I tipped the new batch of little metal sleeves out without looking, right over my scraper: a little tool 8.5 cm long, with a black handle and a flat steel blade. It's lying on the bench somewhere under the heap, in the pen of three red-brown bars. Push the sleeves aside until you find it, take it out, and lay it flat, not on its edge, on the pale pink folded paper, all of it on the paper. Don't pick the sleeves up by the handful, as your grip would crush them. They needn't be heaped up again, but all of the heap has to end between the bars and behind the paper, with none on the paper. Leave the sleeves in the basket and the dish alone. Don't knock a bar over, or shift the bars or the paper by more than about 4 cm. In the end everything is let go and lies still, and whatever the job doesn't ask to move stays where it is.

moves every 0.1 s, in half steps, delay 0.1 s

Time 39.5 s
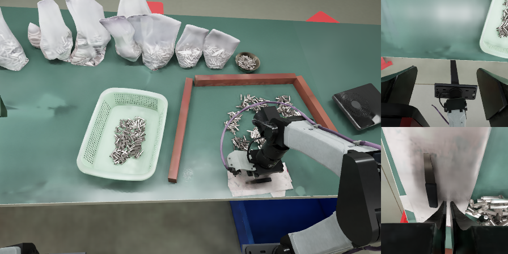C560 R574681318498599488481512597005 L407606315496589545600500508087

R496494594526498498500
R494496596528498500500
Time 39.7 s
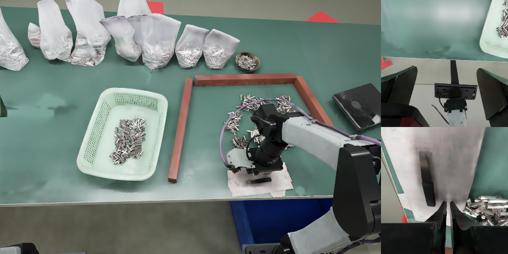C560 R574681319499599487482513597005 L407606315496589545600500508087

R494496596528498502500
R492496590528498502500
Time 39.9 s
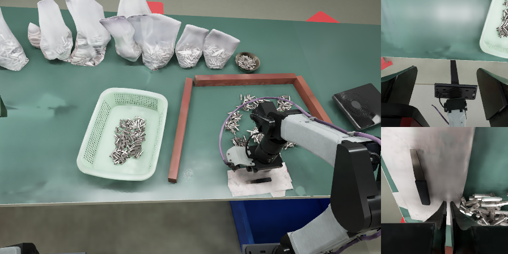C560 R574681322500599487482512597005 L407606315496589545600500508087

R490496588526498504500
R490496588526498504500
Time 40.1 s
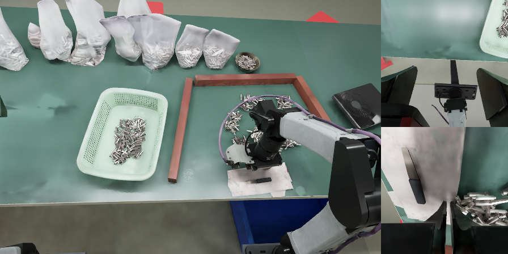C560 R574681323501599488482512598005 L407606315496589545600500508087

R488496587526498504500
R489496575524498504500
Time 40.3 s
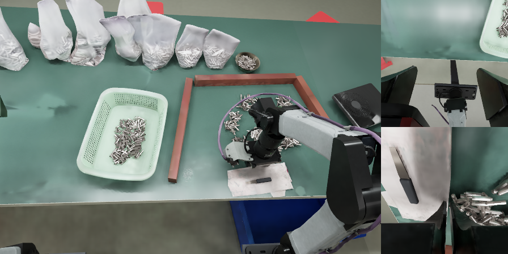C560 R574681328500600492482508598005 L407606315496589545600500508087

R492492558518498503500
R495492544514498503500
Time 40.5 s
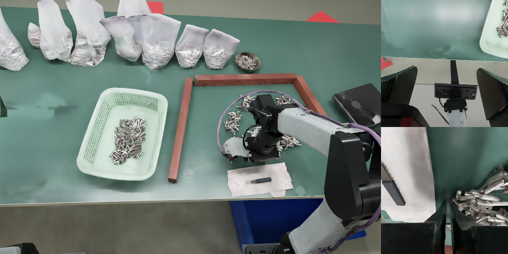C560 R573681330500600495481505598005 L407606315496589545600500508087

R498492536512498501500
R498490534510498501500
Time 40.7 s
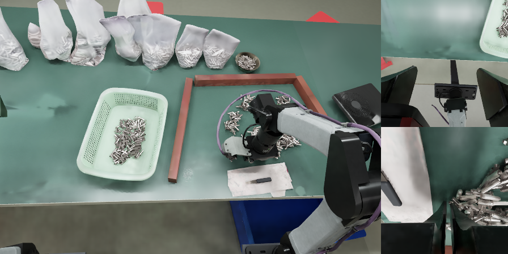C560 R573681331499600495481504598005 L407606315496589545600500508087

R498490532510498501500
R498490532510498501500
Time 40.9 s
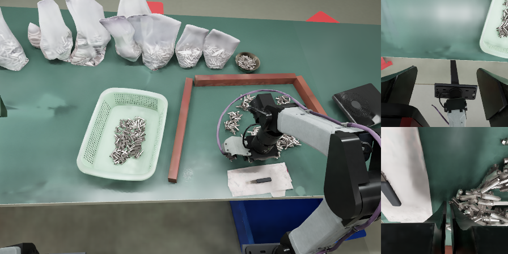C560 R573681331499600496481504598005 L407606315496589545600500508087

R498492526508498501500
R499494518
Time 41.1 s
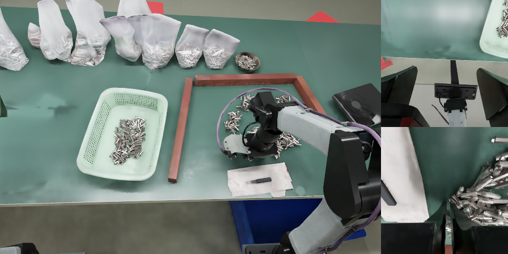C560 R573680334499600499481501598005 L407606315496589545600500508087

R501498508
hold
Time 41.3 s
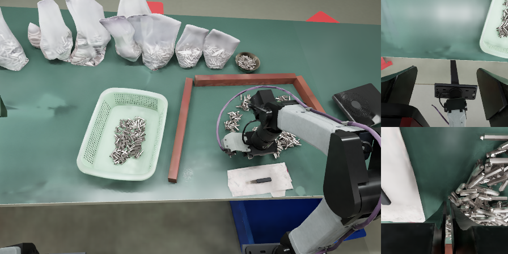C560 R572680335499600500481500598005 L407606315496589545600500508087

hold
hold
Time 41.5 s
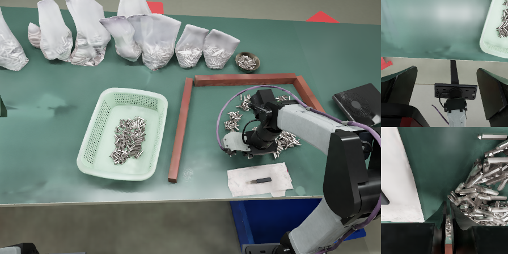C560 R572680335499600500480500598005 L407606315496589545600500508087

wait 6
R503490490
R503482484
R505448478497504510510
R510414475497508520510
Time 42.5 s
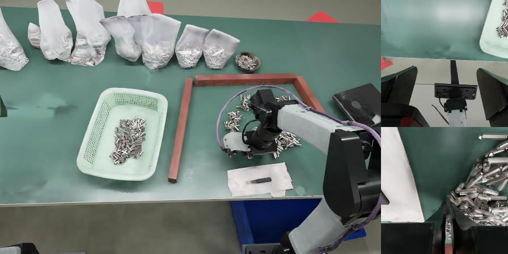C560 R573680335499600499480501598008 L407606315496589545600500508087

R526378474496514534519
R534358474495518544514
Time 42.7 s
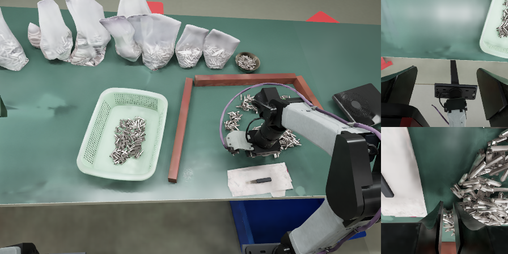C560 R576673335494600500484499599019 L407606315496589545600500508087

R543364463491516549521
R541378451486512553513
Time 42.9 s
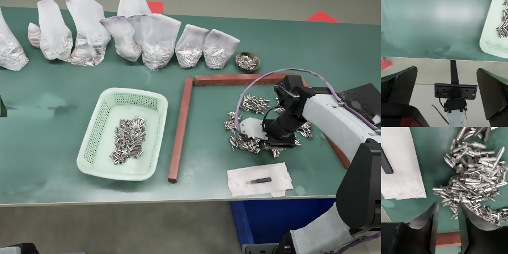C560 R580665337487599503490496599030 L407606315496589545600500508087

R534398444486508553513
R524408447489506551506
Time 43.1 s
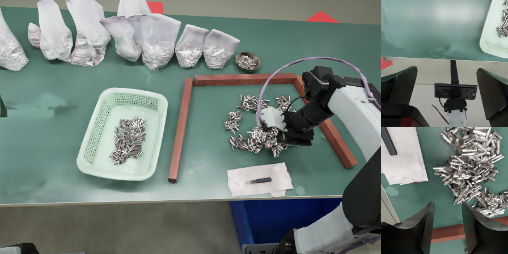C560 R589654336475597504498495600041 L407606315496589545600500508087

R495440452487500539500
R475468458486496531500
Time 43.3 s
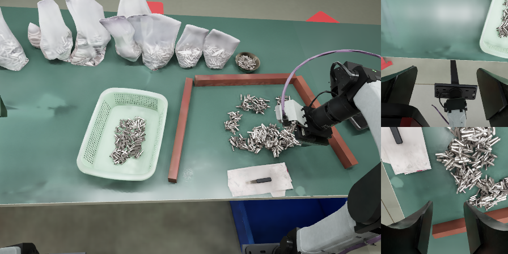C560 R593649335469595506500494600045 L407606315496589545600500508087

R462492461486494523500
R464496470489496517500
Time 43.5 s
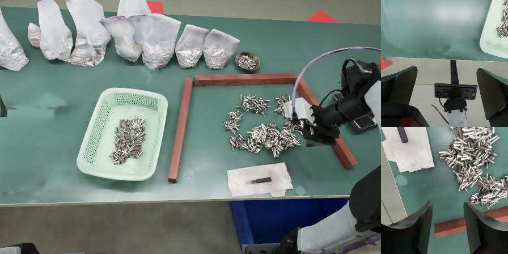C560 R593648333464593503499496600045 L407606315496589545600500508087

R472492476491498513500
R474492476491498513500
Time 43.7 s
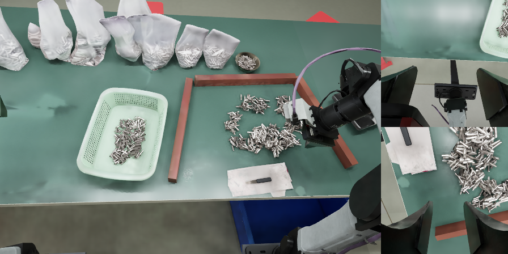C560 R592648333463593503499497600045 L407606315496589545600500508087

R477494480493498512500
R483494487495500508500
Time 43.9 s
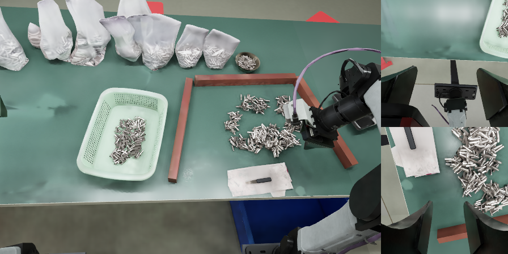C560 R591647331460592500498499600045 L407606315496589545600500508087

R490496493
R494498496
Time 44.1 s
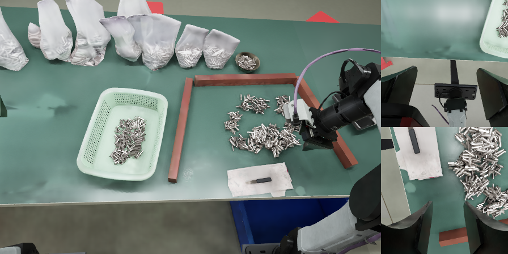C560 R590647331458591499498500600045 L407606315496589545600500508087

hold
hold
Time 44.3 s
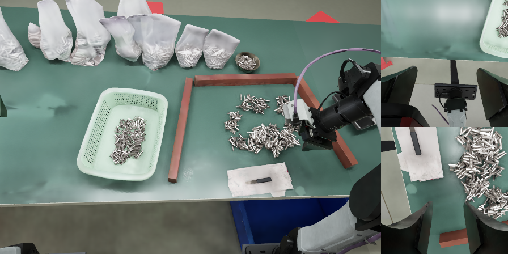C560 R589647330458591499498500600045 L407606315496589545600500508087

hold
hold
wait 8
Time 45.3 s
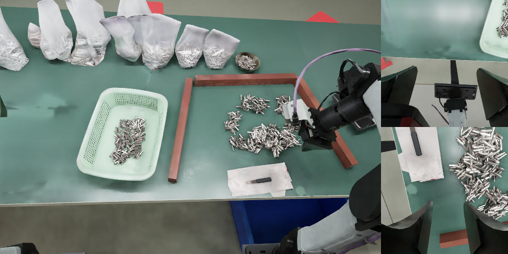C560 R589647330458591499498501600045 L407606315496589545600500508087

R502498502
R502498502
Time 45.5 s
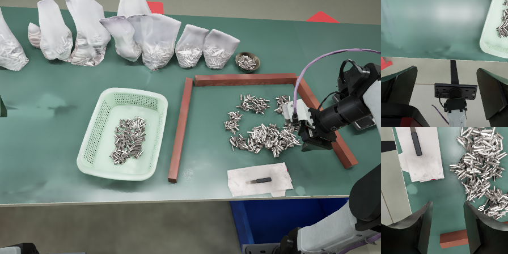C560 R589647330458591499498501600045 L407606315496589545600500508087

done
